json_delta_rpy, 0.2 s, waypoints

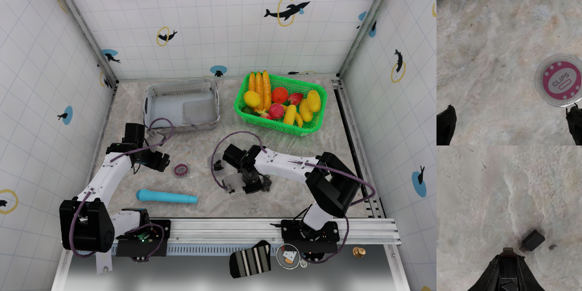R 158 -90 47, 1 1 -100, 96 29 1, 13. L 255 264 98, 37 -17 -91, -41 -91 0, 92. Camera -176 -29 971, 48 5 -87, 2 -100 -5

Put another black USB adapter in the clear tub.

{"right": {"position": {"x": 15.1, "y": 17.6, "z": 66.3}, "rotation": {"roll": -0.9, "pitch": 0.7, "yaw": -5.9}, "grip": 0.00}, "left": {"position": {"x": 0.5, "y": 0.3, "z": 0.9}, "rotation": {"roll": -0.2, "pitch": 0.1, "yaw": 0.1}}}
